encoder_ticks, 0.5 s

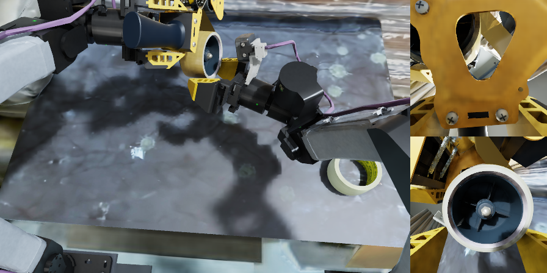R joints 33 116 50 66 -33 31, 372 42 169, 41 91 0, 78 -35 -51, 93. L joints -10 100 73 -1 76 -110, 376 81 277, 4 -99 -11, 74 -5 67, 62. Camera 27 -7 663, 40 8 -92, 7 -100 -5
2425,3366,2622,2794,1677,2403,93,1934,3183,2875,2035,2917,801,62

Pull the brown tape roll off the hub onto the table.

2409,3337,2684,2687,1682,2404,93,1934,3183,2875,2031,2915,802,22
